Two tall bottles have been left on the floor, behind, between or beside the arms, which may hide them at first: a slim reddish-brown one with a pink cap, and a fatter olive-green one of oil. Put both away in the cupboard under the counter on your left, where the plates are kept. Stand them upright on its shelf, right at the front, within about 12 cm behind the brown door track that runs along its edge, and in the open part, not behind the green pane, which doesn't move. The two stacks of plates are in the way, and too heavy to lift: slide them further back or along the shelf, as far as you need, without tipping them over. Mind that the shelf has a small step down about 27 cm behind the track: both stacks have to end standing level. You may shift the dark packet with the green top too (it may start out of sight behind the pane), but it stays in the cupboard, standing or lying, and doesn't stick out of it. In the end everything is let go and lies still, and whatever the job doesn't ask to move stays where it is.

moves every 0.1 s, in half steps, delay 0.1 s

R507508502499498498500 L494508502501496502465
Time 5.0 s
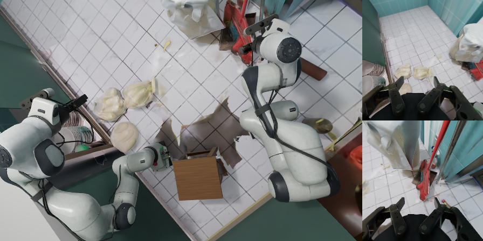C606 R519730333482589543593501537087e557681187 L342656264483587546594499535087e373664135

R516514504497496497500 L488514503501492502465
R533526505497492497500 L478526504502484506466
R550536506498486499500 L471534507501476510481
R571542502500480506500 L466540506501466516500
R583544499504478513500 L464544504500458523500
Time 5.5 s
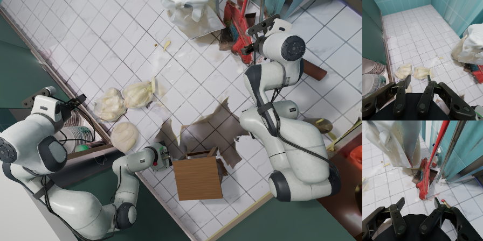C606 R522733332480589540591502541087e558681187 L340659265479587544591501541052e375664136

R591542490507474523500 L461546501498452530500
R593542483507472531500 L458548500497446532500
R595544476504470536500 L457548496496444537500
R595546470499466540500 L455548497495442539500
R600560471489462533500 L456548498493440542500
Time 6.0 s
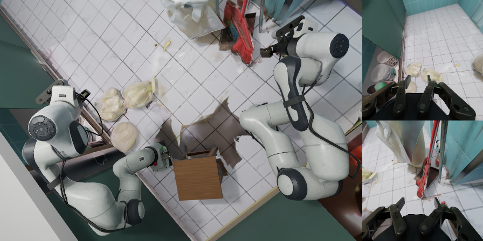C606 R539743331457583535581518556087e564683189 L334669267454583531573517566052e384665141

R609568480480458523500 L454546501493440542500
R615588500469454501500 L455548503493442542500
R620604517463452480500 L452548501491442540500
R612610526459456460500 L452552500491442540500
R603606526461458447500 L451554498491442540500
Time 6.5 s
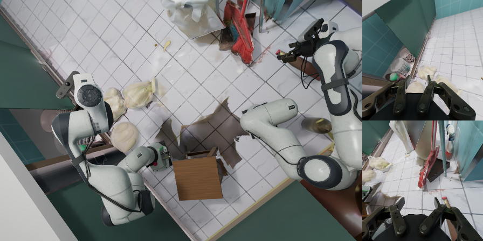C606 R558759327441579515563534570087e576678202 L327680268427569504538535586052e395665152

R595596520463464438500 L451560496491442540500
R589588513466466435500 L448564494492444542500
R586580510471472436500 L441576492492444542500
R582576509475474436500 L437584491494446543500
R576572509478476438500 L427604486498450542500
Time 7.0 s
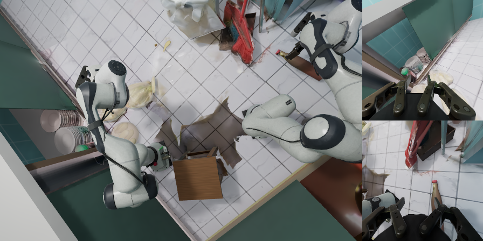C606 R572777330472595487559527576087e572662231 L318695267417548471495545589052e399663171

R571566508478480438500 L419618480502454541500
R563558509478484440500 L412626472506460536500
R557554508479488442500 L411630466510468533500
R550550506482488445500 L408628463516478527500
R547546505483490449500 L405628461519484523500
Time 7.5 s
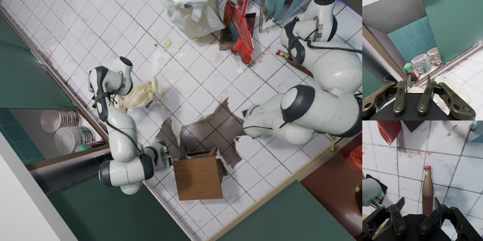C606 R582788331507596474558518580087e557655252 L303720262420531448460538583052e395663191

R542542500485492455500 L403626455525490520500
R539540499488492458500 L402624452526492517500
R537536498490494465500 L399622446529494512500
R532532495492494471500 L396620443530494510500
R526526495494496479500 L393614440531492506500
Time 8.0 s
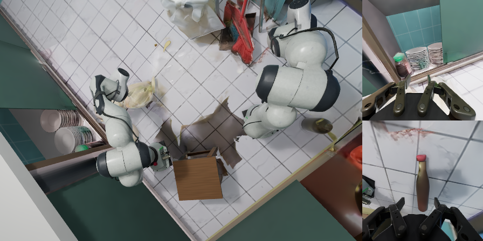C606 R587796330531589466557511582087e541656269 L285746253422533446450520584052e391664201

R517522495495498485500 L394608437530490504500
R510514497499498490500 L398594438526486503500
R504508499 L403584439523484501500
R502504499 L411566447520484503500
L417554451515484502500
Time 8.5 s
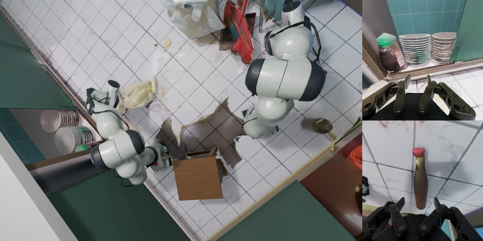C606 R590799330538585464555510583087e534658275 L266766240428543446442505581052e383665211

L426540455509484503500
L430528460506484505500
L432518466504484507500
L430510468502482508500
L437504471498482509500
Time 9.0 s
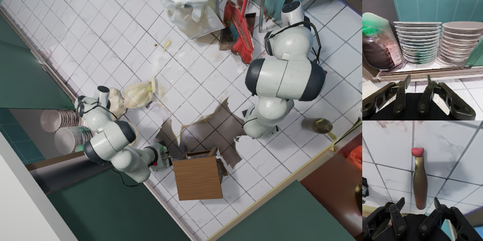C606 R591799330539585465556509582087e534658275 L253776230436550441433502574052e372666219

L444500473497484509500
L455498480497488509500
L464494485494492508500
L476492495494496508500
L482492501495498506500
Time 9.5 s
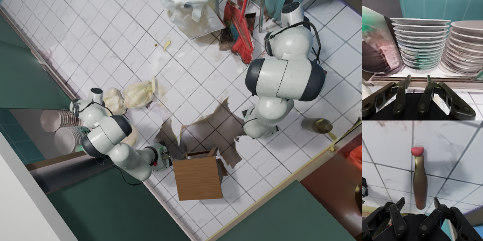C606 R591799330539585465556508583087e534658275 L246777224441550436426500568052e367669224

L487492506495500506500
L487492506495500506500
L489492505495500504500
L489492505
L488492503
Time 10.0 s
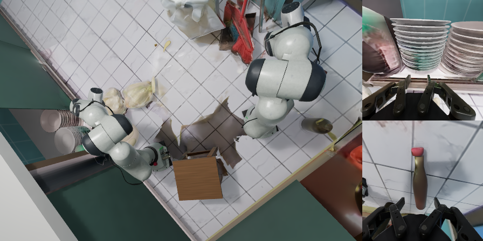C606 R591799330539585465556508583087e534658275 L245777224441549435426500567052e367670226

L490494503
L494496500
hold
hold
hold
